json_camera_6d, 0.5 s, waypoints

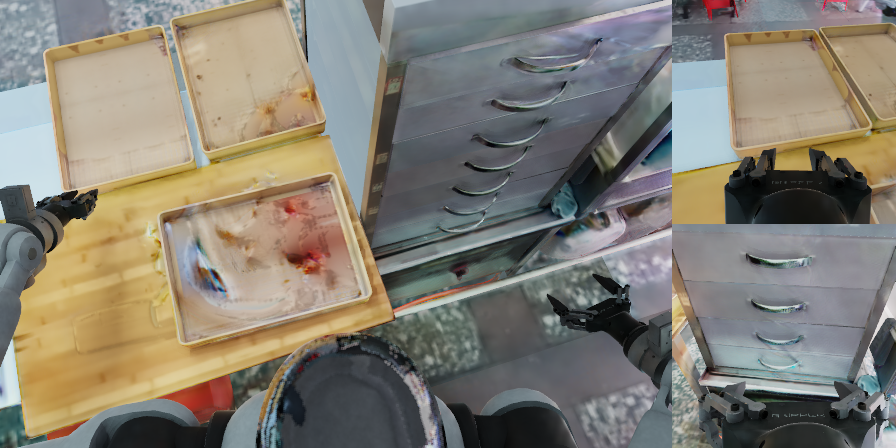R 455 117 1125, -34 -46 82, 92 -36 17, 102. L -506 -64 1165, 2 -39 92, 100 -6 -5, 41. Camera 1232, 1 -37 -93
{"right": {"position": [0.455, 0.117, 1.125], "rotation": [-0.216, -0.810, -0.546, 0.916, -0.362, 0.175], "gripper": 0.102}, "left": {"position": [-0.506, -0.064, 1.165], "rotation": [-0.077, -0.919, -0.386, 0.997, -0.064, -0.047], "gripper": 0.041}}

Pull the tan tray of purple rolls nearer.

{"right": {"position": [0.455, 0.117, 1.125], "rotation": [-0.216, -0.810, -0.546, 0.916, -0.362, 0.175], "gripper": 0.102}, "left": {"position": [-0.550, -0.111, 1.184], "rotation": [-0.137, -0.931, -0.337, 0.990, -0.134, -0.031], "gripper": 0.040}}
